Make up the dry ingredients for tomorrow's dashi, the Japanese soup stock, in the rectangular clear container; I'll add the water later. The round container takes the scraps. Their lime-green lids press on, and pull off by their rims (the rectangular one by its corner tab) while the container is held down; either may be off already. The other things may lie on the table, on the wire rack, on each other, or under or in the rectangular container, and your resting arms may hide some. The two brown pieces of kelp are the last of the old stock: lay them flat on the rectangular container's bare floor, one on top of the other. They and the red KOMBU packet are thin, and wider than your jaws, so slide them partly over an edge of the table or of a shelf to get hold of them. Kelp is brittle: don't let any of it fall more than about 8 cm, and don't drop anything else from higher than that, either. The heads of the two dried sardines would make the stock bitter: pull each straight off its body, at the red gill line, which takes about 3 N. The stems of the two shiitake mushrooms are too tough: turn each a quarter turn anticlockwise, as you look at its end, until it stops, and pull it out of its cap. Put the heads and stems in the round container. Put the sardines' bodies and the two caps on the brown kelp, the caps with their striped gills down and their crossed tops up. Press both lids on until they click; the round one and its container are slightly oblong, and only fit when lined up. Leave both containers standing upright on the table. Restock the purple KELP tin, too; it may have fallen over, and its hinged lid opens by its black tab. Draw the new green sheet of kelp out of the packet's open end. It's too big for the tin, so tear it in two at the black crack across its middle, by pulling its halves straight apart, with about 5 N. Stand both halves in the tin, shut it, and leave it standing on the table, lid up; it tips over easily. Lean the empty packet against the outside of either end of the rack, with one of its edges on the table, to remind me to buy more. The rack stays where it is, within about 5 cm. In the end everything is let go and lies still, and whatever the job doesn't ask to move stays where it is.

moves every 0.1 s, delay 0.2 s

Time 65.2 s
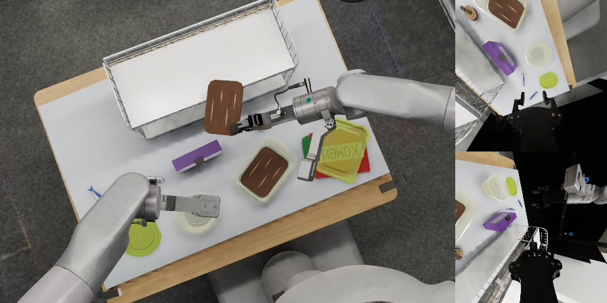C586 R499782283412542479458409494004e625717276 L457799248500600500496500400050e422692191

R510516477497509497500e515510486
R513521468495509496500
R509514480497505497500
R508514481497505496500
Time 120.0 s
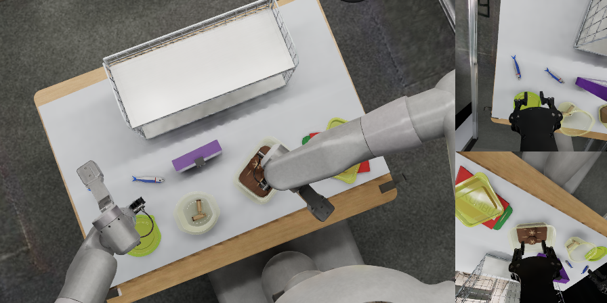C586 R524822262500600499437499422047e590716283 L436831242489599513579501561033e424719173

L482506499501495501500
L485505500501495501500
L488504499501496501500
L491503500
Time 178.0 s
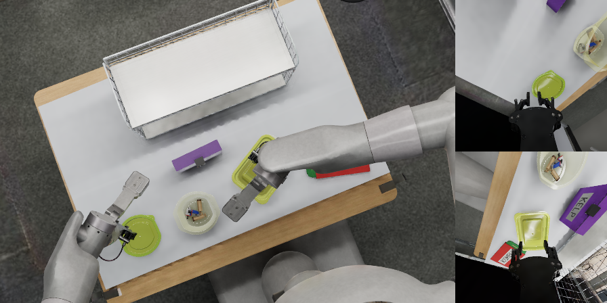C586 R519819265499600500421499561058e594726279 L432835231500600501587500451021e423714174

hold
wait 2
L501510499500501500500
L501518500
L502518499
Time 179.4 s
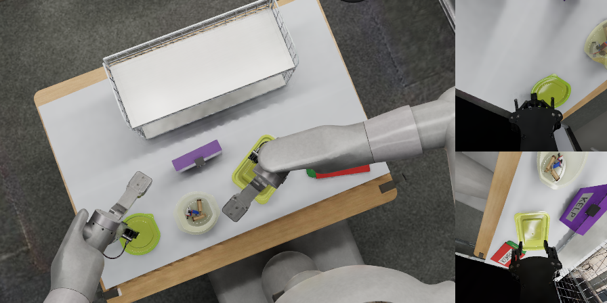C586 R519819265499600500421499561058e594726279 L432843231500600500587500451000e424719178

hold
L500487499
L500475500
L498469502
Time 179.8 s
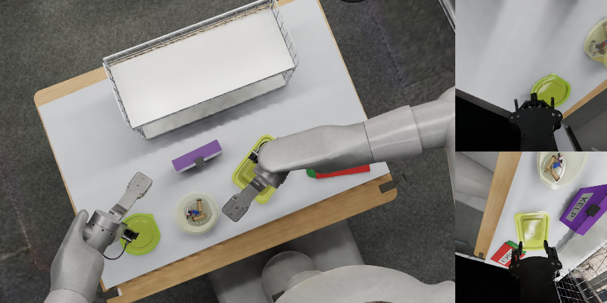C586 R519819265499600500421499561058e594726279 L432843231500600500587500450000e424719178

L499468503
L499481502
L499494502
hold
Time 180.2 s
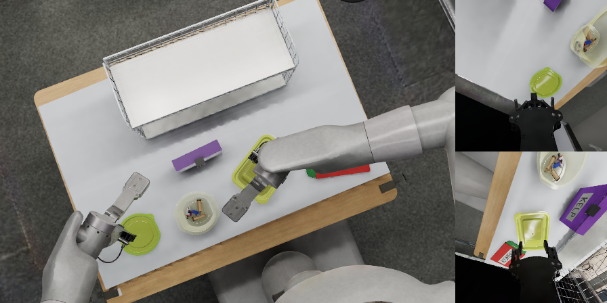C586 R519819265499600500421499561058e594726279 L432832231501600500587500450000e422712173

hold
L500502498502493498518
L500504495505485496518
L498506491505482497515
L498506490504482497500
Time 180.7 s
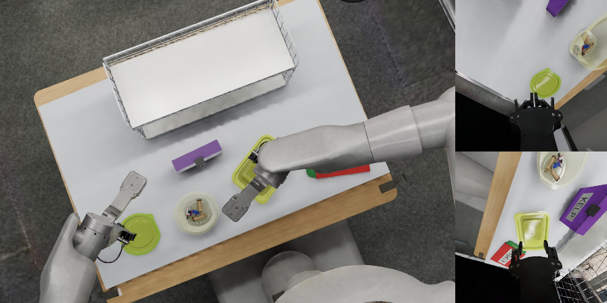C586 R519819265499600500421499561058e594726279 L432831231503600503590499457009e422712171

L500506492503482497500
L499506491501481498500
L499506492500481499500
L499506492499482500500
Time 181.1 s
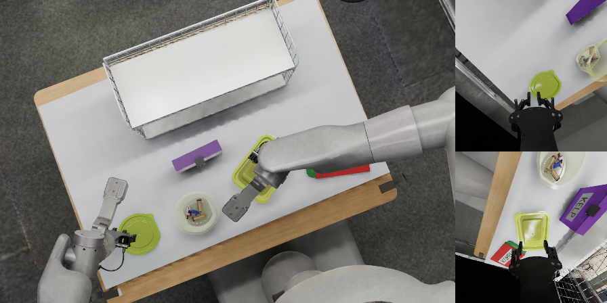C586 R519819265499600500421499561058e594726279 L431833227505599510598497483018e422712165

L500506493498482500500
L500505493498482500500
L500503497499490500500
L500503497498492500500
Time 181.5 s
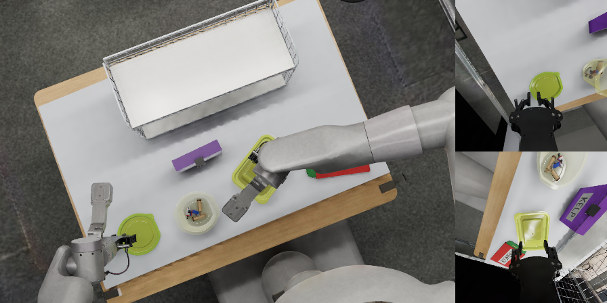C586 R519819265499600500421499561058e594726279 L431836224503600509599496511018e423713164

L500504497497487500500
L500504496497489501500e503509498
L500504496496489501500e503509499
L502505494495487500500
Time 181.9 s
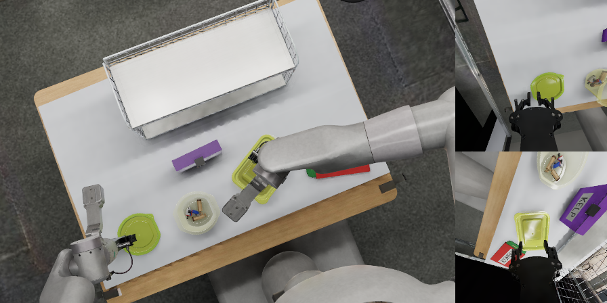C586 R519819265499600500421499561058e594726279 L430837223501600506596498527018e423715164

L501504497496489500500
L500502500499494500500
hold
hold
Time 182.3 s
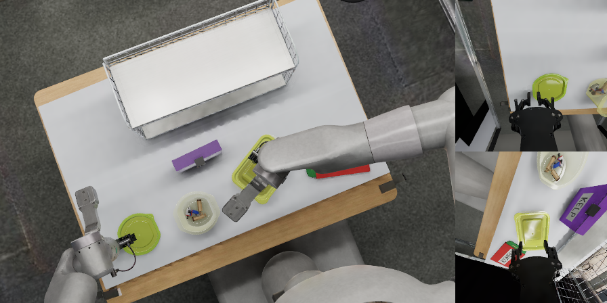C586 R519819265499600500421499561058e594726279 L431838221500600500591500542018e424717164

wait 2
L500505499
L499510498500499500500
L500512498
L500512498499499500500
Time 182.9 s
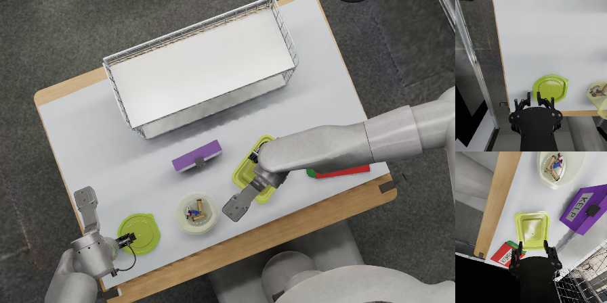C586 R519819265499600500421499561058e594726279 L430839221500600501590500543018e424718164

L501509499
L501507499
L502506499500500500482
L502504498500500500483
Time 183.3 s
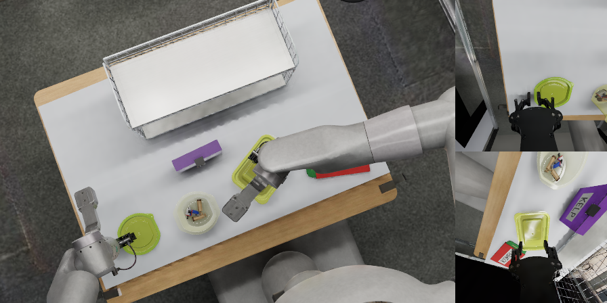C586 R519819265499600500421499561058e594726279 L430843221500600500590500544017e425720165

L500503496500500500492
L500502496
L500501496
L500501497
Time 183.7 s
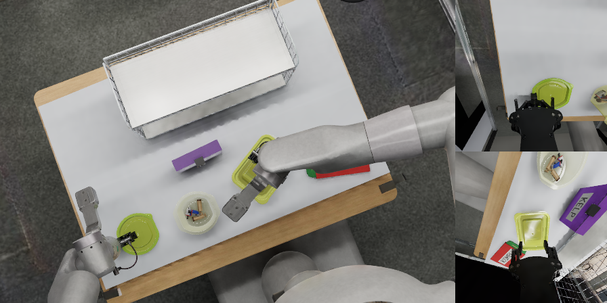C586 R519819265499600500421499561058e594726279 L431844221500600501590499544000e425721166

L500489497
L500477497
L498469500
L499468501
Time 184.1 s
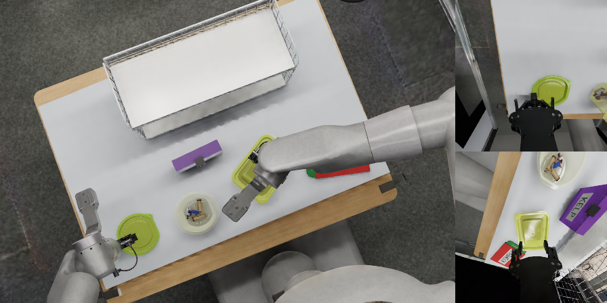C586 R519819265499600500421499561058e594726279 L431841220500600500590499544000e425719164

L499481501
L499494502
hold
hold
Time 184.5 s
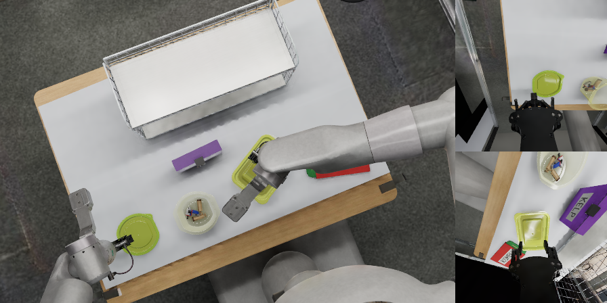C586 R519819265499600500421499561058e594726279 L430832220500600501590499545000e423713161

L500509500499500500518
L499518500499500500518
L501514499500501500514
L500512499
L500513499
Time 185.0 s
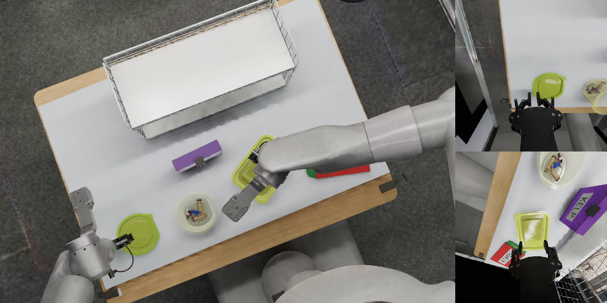C586 R519819265499600500421499561058e594726279 L430835221500600500590500544016e424716163

L501513499
L501511499
L500510499
L501508499
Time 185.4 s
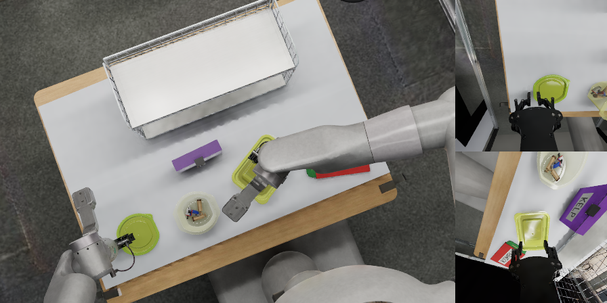C586 R519819265499600500421499561058e594726279 L430840221500600501590500544017e424718164

L501507499
L501506499
L501506499
L501507499
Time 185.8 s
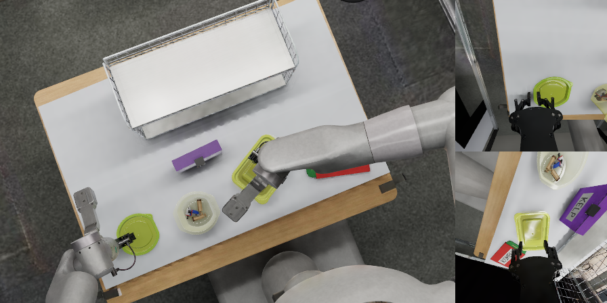C586 R519819265499600500421499561058e594726279 L430842221500600501590500544017e425720165

L501508498
L501507497
L501506497
L501504496e502506501
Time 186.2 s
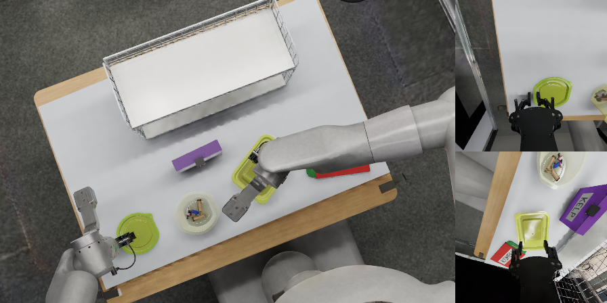C586 R519819265499600500421499561058e594726279 L430843221500600501590499544016e425720165

L501503496
L501503496
L501503496
L501503496
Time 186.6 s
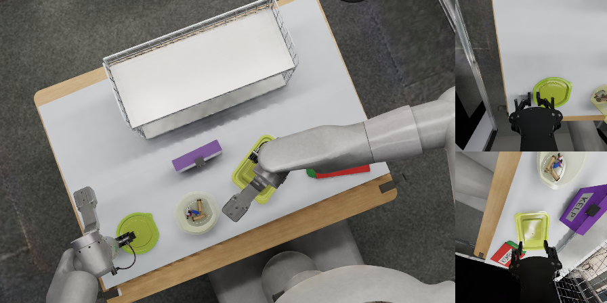C586 R519819265499600500421499561058e594726279 L430843221500600501590499544015e425721165

L501503496
L501503496
L501503495
L501503495
L501503496
L501503496
L501501495
L501498495
L501499496499500500495
L501501497499500500494
L501502498499500500495
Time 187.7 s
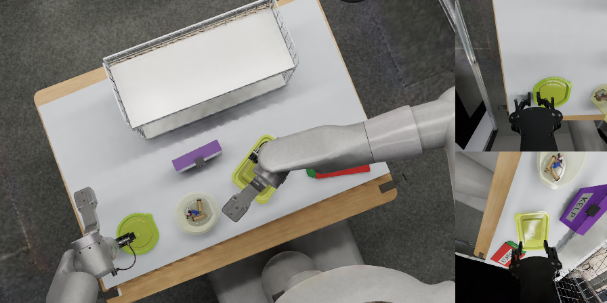C586 R519819265499600500421499561058e594726279 L430842221500600501590500544016e425720165

L501501498
L501501498
hold
L500501499500500500495
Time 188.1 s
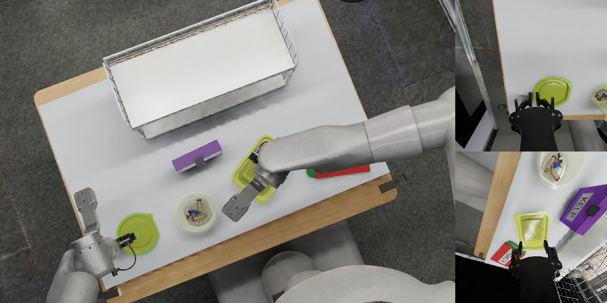C586 R519819265499600500421499561058e594726279 L430843221500600501590500544011e425720165

L500501499500500500495
L500501499500500500495
hold
hold
hold
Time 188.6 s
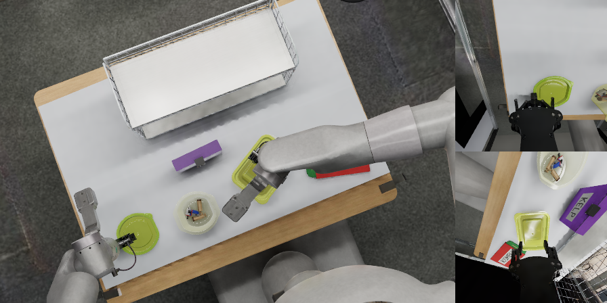C586 R519819265499600500421499561058e594726279 L430843220500600500590500544000e425720165

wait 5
L500496500
L500492500
L502491502500500500524
L503492505500500500524
L502495504500500500518
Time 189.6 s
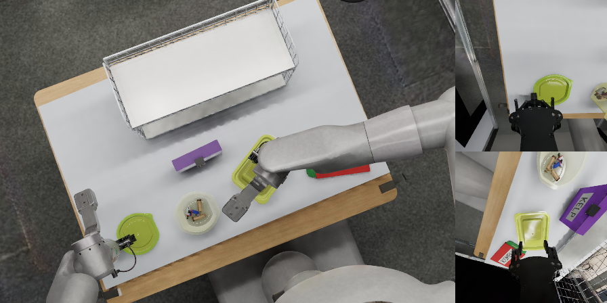C586 R519819265499600500421499561058e594726279 L430841220500600500590500544003e425720164

L500497502
hold
hold
hold
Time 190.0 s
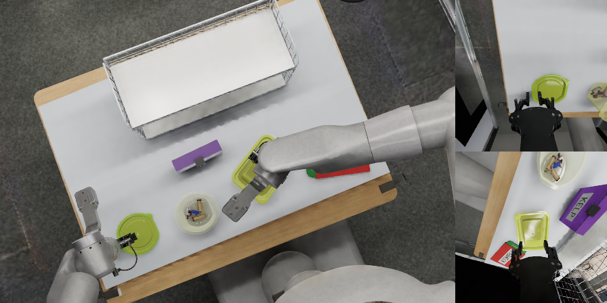C586 R519819265499600500421499561058e594726279 L431840221500600500590500544023e425719164

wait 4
L500503501
L499506501
L500508501
L501506500
L501505500
L501506500
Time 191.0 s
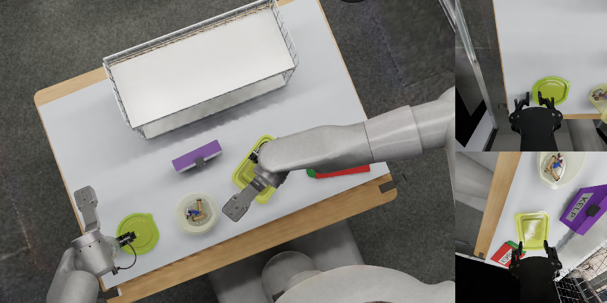C586 R519819265499600500421499561058e594726279 L430841221500600500590500544023e425720165

L501506499
L501506499
L501504499
L502503499
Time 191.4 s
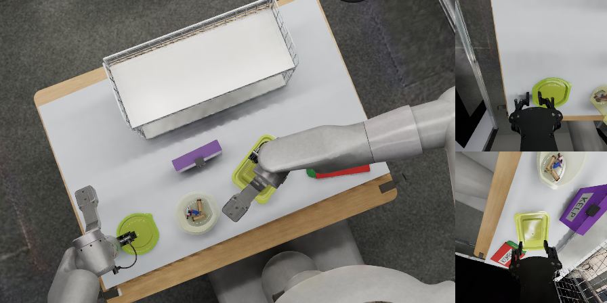C586 R519819265499600500421499561058e594726279 L430843222500600500590500544023e425721165

L502503499
L502503499
L502503499
L502503499
L502503499
L502503499
L502503499
L502503499
L502502499
L502502499
L502503499
L502503499500500500490
L502503499500500500490
L501502499500500500494
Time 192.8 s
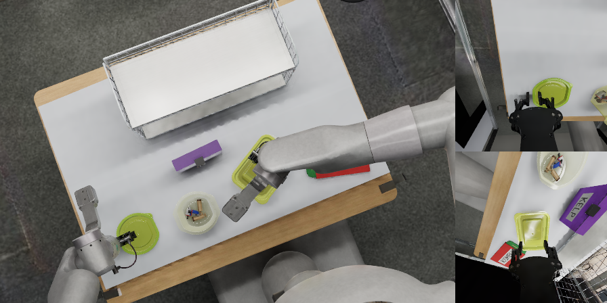C586 R519819265499600500421499561058e594726279 L430843222500600500590500544023e425721166

L500502498
L500502498
L500502498
L500502498
L500502498
L500501498
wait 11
L501501499500500500486
L501501499500500500486
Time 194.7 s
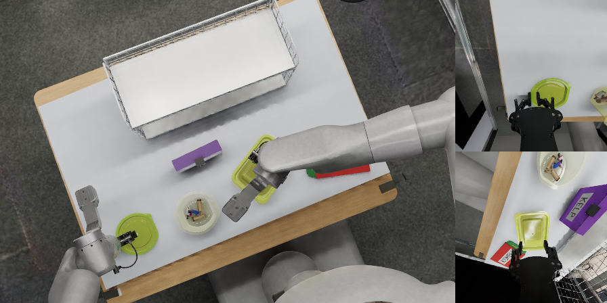C586 R519819265499600500421499561058e594726279 L430843222500600501590500544014e425721166

L501501498499501500491
L501501499499501500491
L501501499500500500491
hold
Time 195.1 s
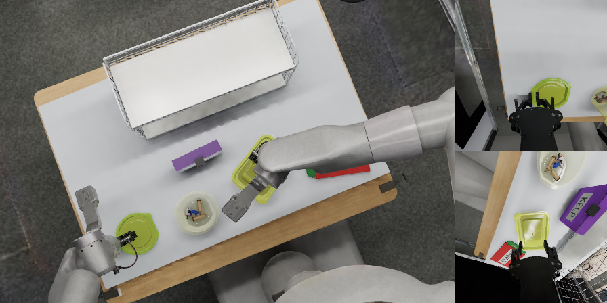C586 R519819265499600500421499561058e594726279 L430844222500600501590500544011e425721166

hold
hold
hold
hold
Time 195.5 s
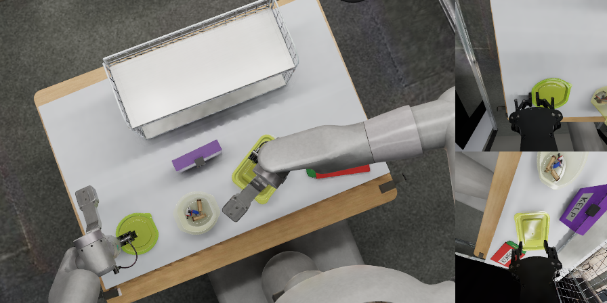C586 R519819265499600500421499561058e594726279 L430844222500600501590500544011e425721165

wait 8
L501497499
L501492499
L500482500
L499475502
L499472503
L499472503
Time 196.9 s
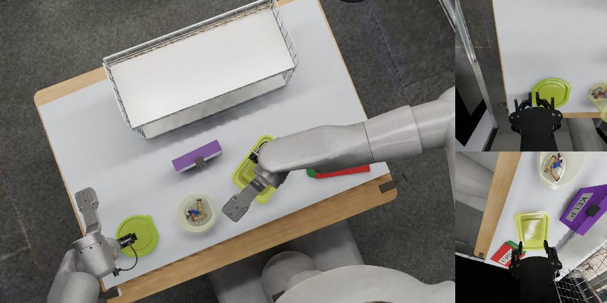C586 R519819265499600500421499561058e594726279 L431839221500600500590500544011e425719164

L499482503
L499493503
L500498502
L500499502
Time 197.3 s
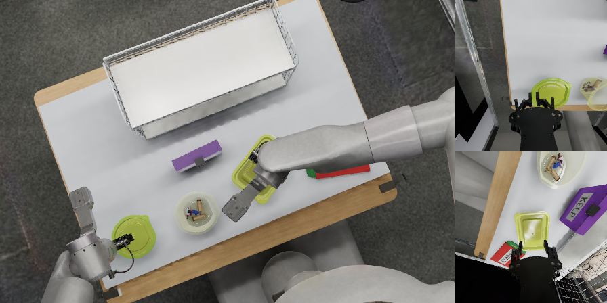C586 R519819265499600500421499561058e594726279 L430831221500600500590500544011e424714161

L500499502
L500499502
L500499502
L500499502
L500499502
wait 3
L514495500501501500490
L528491500
L536489500502501500490
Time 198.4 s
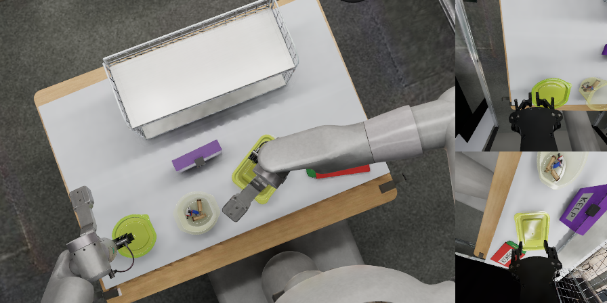C586 R519819265499600500421499561058e594726279 L431831222499600501590500544011e424714161

L522494499
L522494498501501499490
L528492498
L536490499501502500490
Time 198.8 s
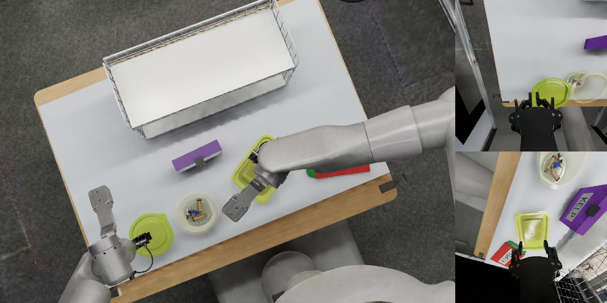C586 R519819265499600500421499561058e594726279 L442827222499600503590499543011e424714160

L523495499
L524495499
L530492499499500499490
L536491500
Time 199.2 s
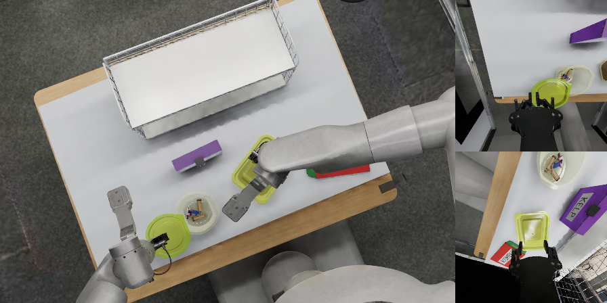C586 R519819265499600500421499561058e594726279 L452824222499600505591499542011e424714160

L523494500
L519495499498501499490e503510502
L518495498e503511504
L520496500
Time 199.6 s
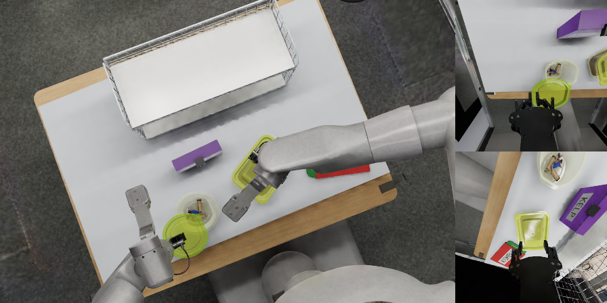C586 R519819265499600500421499561058e594726279 L463821222499600503591499542011e424717162

L515497499
L513497499499501500490
L510498499
L509498500
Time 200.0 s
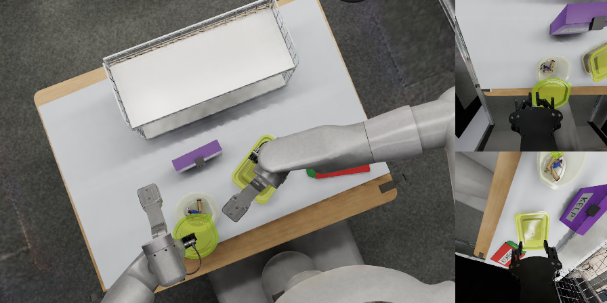C586 R519819265499600500421499561058e594726279 L469819222500600502591500541011e425720164

L507498499
L507498499
L507499499499500499490
L507499499
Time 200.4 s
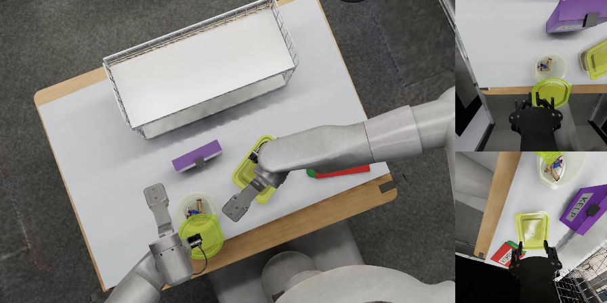C586 R519819265499600500421499561058e594726279 L472818222499600501591500541011e426722165

L503499500
Le498497505
Le498497505
hold
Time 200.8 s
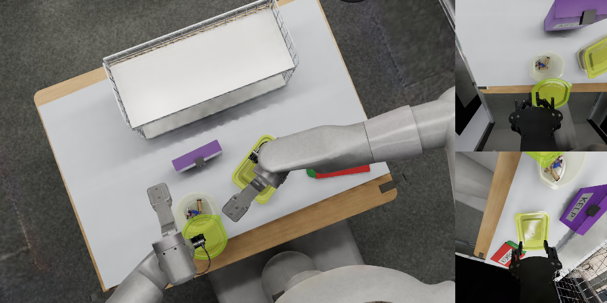C586 R519819265499600500421499561058e594726279 L474818222500600500591500541011e426723166

hold
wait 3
L495506513
L490511526
L492507522
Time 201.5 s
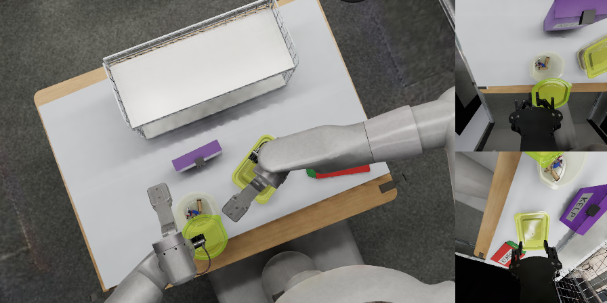C586 R519819265499600500421499561058e594726279 L473818223500600500591500541011e425722167

L493506518
L492509520
L493510520
L495510514
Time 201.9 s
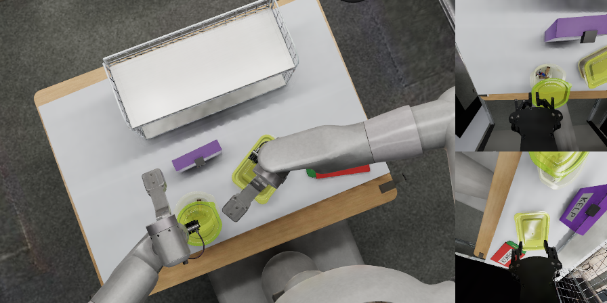C586 R519819265499600500421499561058e594726279 L470822231500600500591500541011e426725172

L498512507
L499513503
L501512499
L501510499
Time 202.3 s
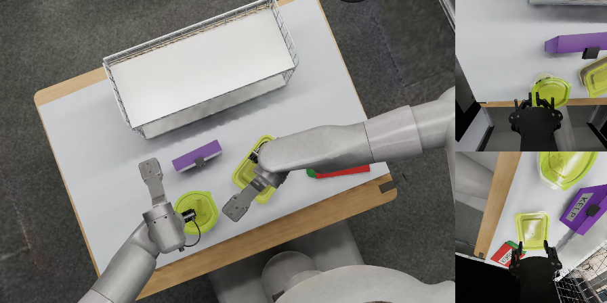C586 R519819265499600500421499561058e594726279 L468826236500600501591499541011e428727175

L501506499
L501503500e499498504
L500501500500500500514e499498504
L499500501500500500505
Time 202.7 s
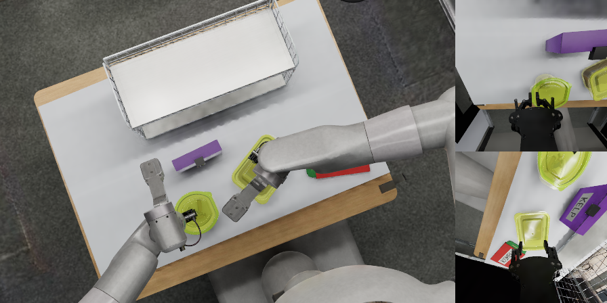C586 R519819265499600500421499561058e594726279 L468829236500600501591499541011e428729176

hold
hold
hold
hold
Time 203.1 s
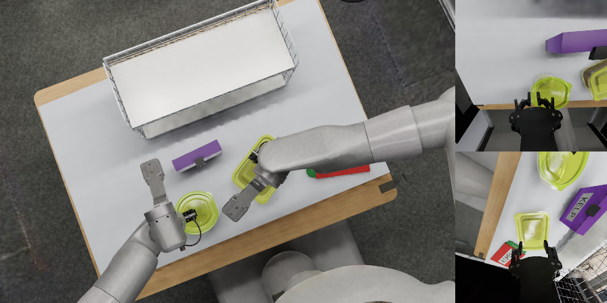C586 R519819265499600500421499561058e594726279 L468829236500600501591499541016e428728177

hold
L504490501500500500525
L508479503500500500525
L517482509500500501517
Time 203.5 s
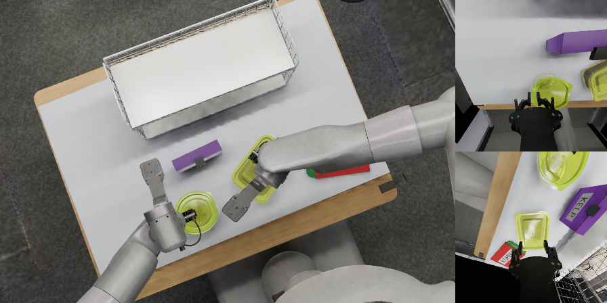C586 R519819265499600500421499561058e594726279 L468828236500600500591499541019e428728177

L522491511
L522496509
L514504505
L510510504
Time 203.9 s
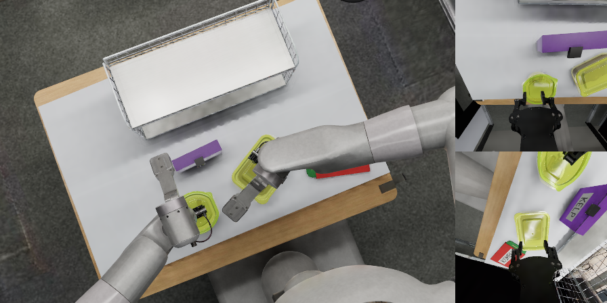C586 R519819265499600500421499561058e594726279 L475823238500600500591500541040e429729180

L507510501
L504509500e500498507
L501509499e499497506
L499505500
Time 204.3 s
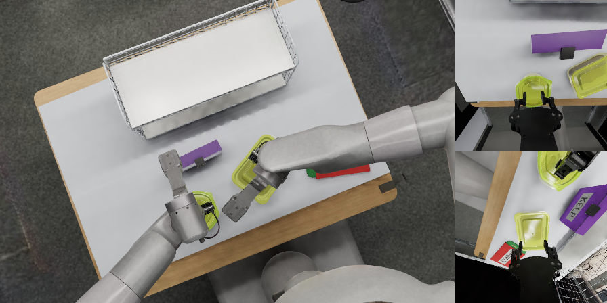C586 R519819265499600500421499561058e594726279 L478826240500600500591500541040e431732183

L500505500
L501506501
L501506500
L500506499
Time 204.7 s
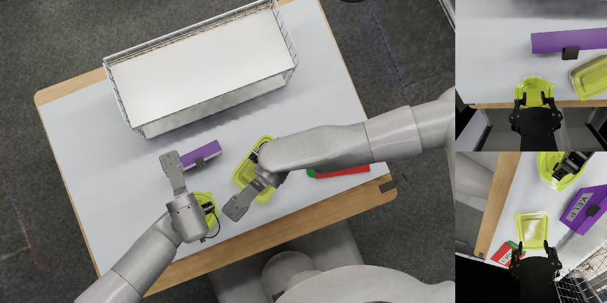C586 R519819265499600500421499561058e594726279 L478828240500600500591500541040e431731185

L500508498
L501506498
L501504498e499497504
L501504498e499497503
